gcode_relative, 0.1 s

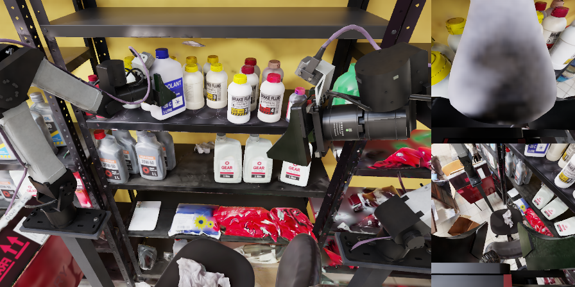R 24 -121 172, 41 84 -37, 88 -46 -8, 63. L 406 215 85, 81 -59 -6, -59 -81 2, 59. Camera -381 -48 460, 80 10 -59, 12 -99 -1

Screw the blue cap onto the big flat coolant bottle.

T1 G91 G1 X0.0 Y0.0 Z0.0 A0.0 B0.0 C0.0 S63.4
T2 G91 G1 X0.0 Y0.0 Z0.0 A0.0 B0.0 C0.0 S18.4
